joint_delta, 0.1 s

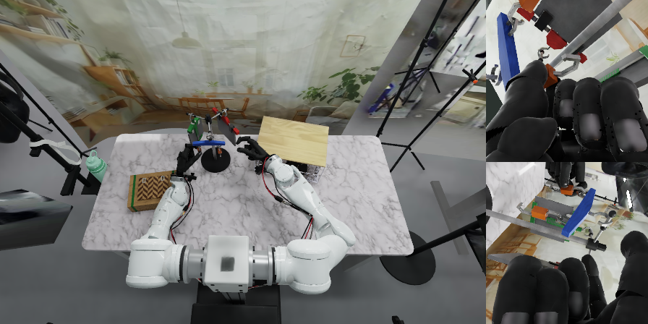R joints -61 -55 47 -91 27 0 5, 528 -9 318, 1 93 36, -93 -12 34, 40, tips -6 -120 195, 15 -159 195, 11 -119 113, 15 -111 103, 21 -115 96. L joints 76 -68 -68 -65 19 -37 34, 562 184 249, 41 -88 23, 85 46 25, 12, tips -20 146 196, -15 153 196, -11 118 119, -7 115 105, 2 117 92. Camera -141 -50 1289, 52 2 -85, 2 -100 -1

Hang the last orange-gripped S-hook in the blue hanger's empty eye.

R500500500500500500500499t500500500i500500500m500500500r500500500 L499503499494467515469488t499499500i500500500m500500500
